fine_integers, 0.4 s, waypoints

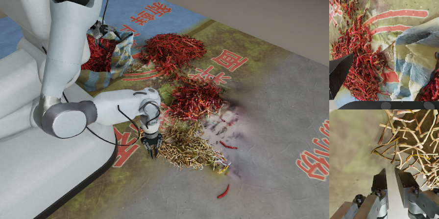R 102 -358 12, -9 -17 -98, 88 -48 0, 14. L 379 218 202, 39 -43 -81, -65 49 -58, 101. Camera -344 -845 990, 51 48 -72, 69 -73 0
10228,-35788,1187,26085,15456,-2565,1374,37944,21811,20182,-12157,25595,-8723,10103

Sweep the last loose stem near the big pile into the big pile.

10985,-33907,1088,25352,16527,-2475,1440,37942,21819,20181,-12169,25584,-8709,10137
